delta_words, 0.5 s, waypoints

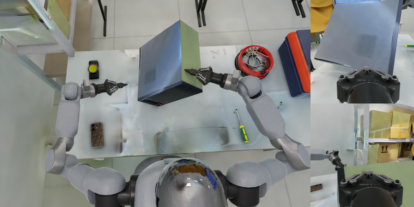R 141 870 457, -92 14 37, 37 -2 93, 0. L -178 1052 463, 89 34 31, 33 0 -95, 0. Camera 1228, -1 95 31, 100 1 0

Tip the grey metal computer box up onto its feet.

R left 32 down 6 near 4 tipnear 2 ccw 1 tipright 3 L right 40 up 67 near 2 tipaway 0
